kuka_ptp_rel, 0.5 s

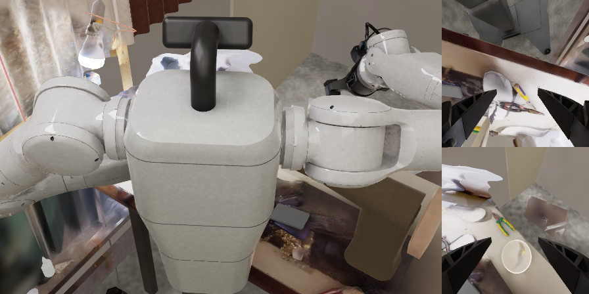R joints -32 -8 17 -111 96 43 -19, 461 -311 220, 55 14 -83, 26 -96 1, 89. L joints 78 -45 -28 -129 79 -34 -76, 238 71 67, 26 -14 -96, 25 96 -8, 90. Camera -574 -55 1093, 69 4 -72, 6 -100 0

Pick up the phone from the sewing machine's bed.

L: PTP_REL {A1 -20.76, A2 -25.13, A3 25.91, A4 17.43, A5 -7.31, A6 18.46, A7 -0.51}
